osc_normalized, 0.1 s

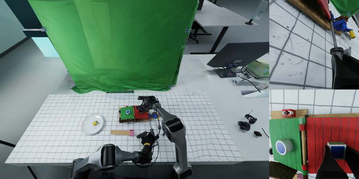R 422 -82 63, 15 24 -96, 13 -97 -22, 30. L 244 -155 39, 83 -29 -48, 11 -76 65, 13. Camera -58 -43 899, 65 2 -76, 2 -100 -1

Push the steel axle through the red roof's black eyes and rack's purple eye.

[0.000, 0.000, 0.000, 0.000, 0.000, 0.000, 1.00, 0.010, 0.002, -0.001, 0.000, 0.000, 0.000, 1.00]
